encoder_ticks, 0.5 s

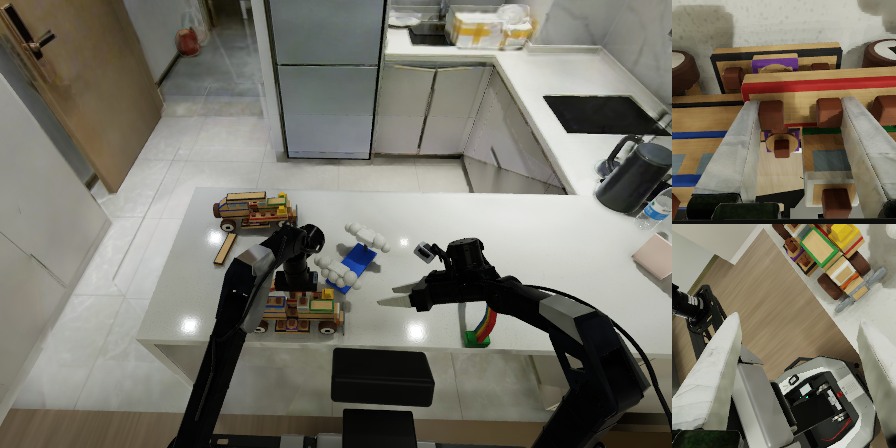R joints 23 102 -65 10 46 0, 312 -64 243, 14 85 -50, 70 -45 -56, 70. L joints -25 138 -119 68 2 -26, 385 164 99, 0 0 -100, 2 -100 0, 45. Camera -76 50 957, 64 2 -77, 4 -100 1
2306,3208,1310,2157,2570,2047,70,1760,3619,696,2826,2070,1755,45

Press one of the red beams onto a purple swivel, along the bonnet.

2306,3208,1310,2157,2570,2047,71,1758,3603,746,2786,2070,1756,0
